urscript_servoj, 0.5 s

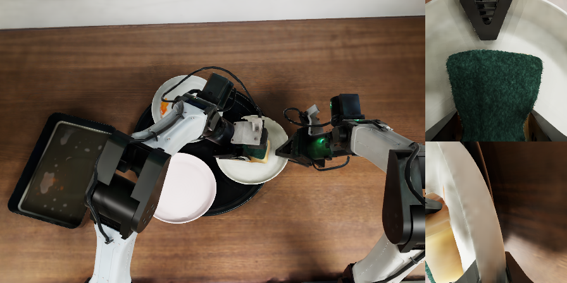R joints -2 108 55 -28 -43 13, 332 -139 36, 13 68 -72, -13 -71 -70, 14. L joints -29 124 85 -35 37 69, 345 -56 42, -12 -63 -77, -98 20 -1, 50. Camera 22 37 905, 37 -1 -93, -3 -100 0
servoj([-0.0309, 1.8766, 0.9521, -0.4947, -0.7574, 0.2333]) # right
rq_move(218) # right
servoj([-0.5136, 2.1632, 1.4784, -0.6169, 0.6512, 1.2065]) # left
rq_move(121) # left

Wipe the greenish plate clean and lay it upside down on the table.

rq_move(230) # right
servoj([-0.4942, 2.3602, 1.7782, -0.8701, 0.6586, 1.4823]) # left
rq_move(134) # left
